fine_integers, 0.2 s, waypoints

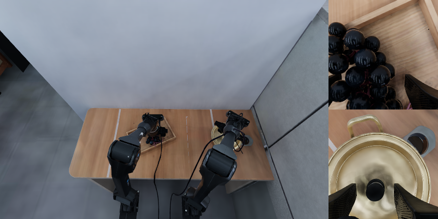R 329 -344 99, 22 -17 -96, -60 -80 0, 54. L 345 66 33, 19 1 -98, 5 -100 -1, 91. Camera -101 -31 955, 56 4 -83, 5 -100 -1
32859,-34354,9891,28699,-9562,4035,5354,34479,6591,3258,-31164,-749,-3006,9140

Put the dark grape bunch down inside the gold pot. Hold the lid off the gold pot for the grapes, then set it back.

32907,-34313,9500,28744,-9441,4064,4730,34445,6938,2875,-31078,-974,-3120,8572
